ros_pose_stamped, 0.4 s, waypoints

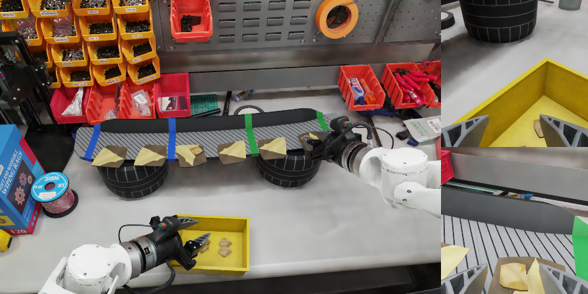R 564 -104 181, 86 23 -46, 26 -97 1, 40. L 400 214 80, 45 -76 -47, -86 -52 0, 39. Camera -2 226 849, 65 -10 -76, -15 -99 0
right_pose: {position: {x: 0.5643, y: -0.1045, z: 0.1814}, orientation: {x: -0.847, y: -0.114, z: -0.515, w: 0.066}}
right_gripper: {position: 0.0401}
left_pose: {position: {x: 0.3997, y: 0.2135, z: 0.0804}, orientation: {x: 0.747, y: -0.421, z: 0.447, w: 0.254}}
left_gripper: {position: 0.0390}

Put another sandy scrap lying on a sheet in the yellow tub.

right_pose: {position: {x: 0.5780, y: -0.1009, z: 0.1579}, orientation: {x: -0.848, y: -0.117, z: -0.512, w: 0.069}}
right_gripper: {position: 0.0157}
left_pose: {position: {x: 0.4263, y: 0.2089, z: 0.1217}, orientation: {x: 0.787, y: -0.342, z: 0.472, w: 0.202}}
left_gripper: {position: 0.0401}
